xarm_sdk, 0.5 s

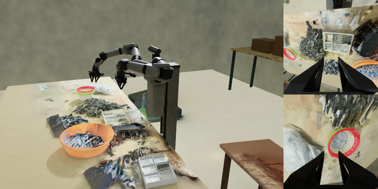R 454 -441 164, 21 9 -97, 88 41 23, 39. L 340 88 265, -1 -23 -97, -1 97 -23, 39. Base. Camera 759 1769 834, -31 -89 -34, -94 33 0
right.set_servo_cartesian([454.5, -441.4, 163.6, 166.9, 0.6, 114.7])
right.set_gripper_position(372)
left.set_servo_cartesian([339.5, 87.9, 264.7, -166.5, -0.5, -179.5])
left.set_gripper_position(370)
base.move(0.0, 0.0, 0.0)

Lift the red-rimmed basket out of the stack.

right.set_servo_cartesian([452.4, -462.9, 146.8, 166.8, -0.2, 110.8])
right.set_gripper_position(379)
left.set_servo_cartesian([339.4, 87.8, 264.7, -166.5, -0.5, -179.6])
left.set_gripper_position(374)
base.move(-0.3, 0.0, 0.0)
